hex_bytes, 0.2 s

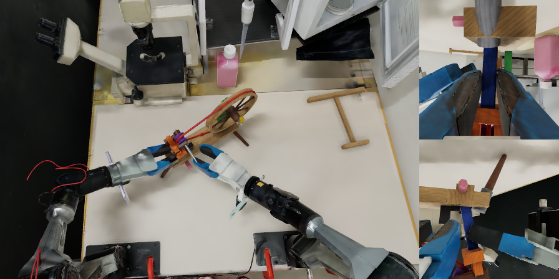R -39 842 230, -72 48 50, -63 -14 -77, 24. L -112 828 243, 79 45 42, -48 3 88, 16. Camera 984, -1 95 32, 100 1 0

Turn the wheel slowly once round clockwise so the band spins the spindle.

81380F6EA82680F8DCCF8800800800800800800FFF
